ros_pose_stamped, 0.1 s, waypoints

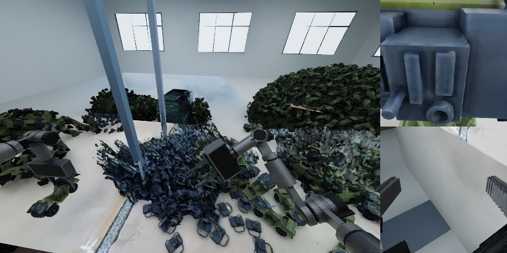R 448 -18 348, -30 82 -48, -8 -52 -85, 70. L 543 645 151, -7 1 -100, -5 -100 0, 78. Base. Camera 137 1 787, 85 -1 -53, 0 -100 1
right_pose: {position: {x: 0.4482, y: -0.0179, z: 0.3484}, orientation: {x: -0.860, y: -0.040, z: 0.151, w: 0.486}}
right_gripper: {position: 0.0701}
left_pose: {position: {x: 0.5434, y: 0.6448, z: 0.1514}, orientation: {x: -0.999, y: 0.024, z: 0.034, w: 0.003}}
left_gripper: {position: 0.0783}
base: {forward: 0.0000, left: 0.0000, turn_left: 0.000}

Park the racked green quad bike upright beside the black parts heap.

right_pose: {position: {x: 0.4482, y: -0.0178, z: 0.3487}, orientation: {x: -0.861, y: -0.041, z: 0.151, w: 0.483}}
right_gripper: {position: 0.0697}
left_pose: {position: {x: 0.5390, y: 0.6412, z: 0.0614}, orientation: {x: -0.999, y: 0.028, z: 0.039, w: 0.003}}
left_gripper: {position: 0.0370}
